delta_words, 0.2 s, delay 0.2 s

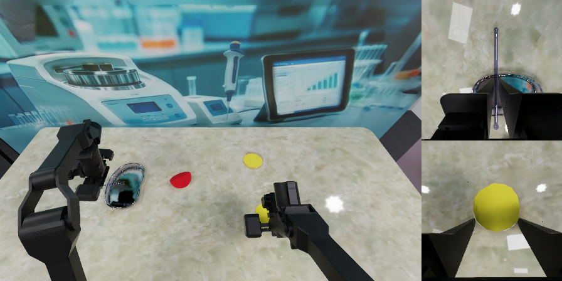R 187 661 276, -4 91 42, 100 1 6, 77. L -374 633 395, -15 99 -3, -4 2 100, 5. Camera 701, 0 72 69, 100 0 0

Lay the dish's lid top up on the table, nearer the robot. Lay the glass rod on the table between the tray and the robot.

R right 0 tipaway 0 close 6 L right 41 near 60 tipnear 1 tipleft 3 close 5
